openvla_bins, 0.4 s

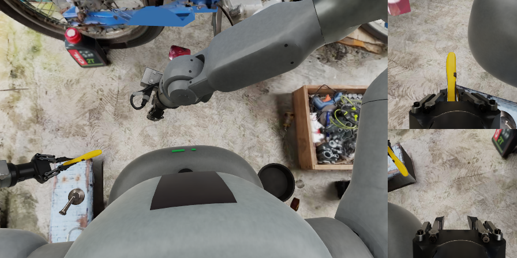R -138 -60 735, -42 14 90, 24 -94 25, 44. L -422 114 795, 52 -8 85, 40 90 -17, 17. Camera 1000, 4 -18 -98

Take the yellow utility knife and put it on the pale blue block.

128 128 128 128 128 128 120 108 155 133 134 128 103 0
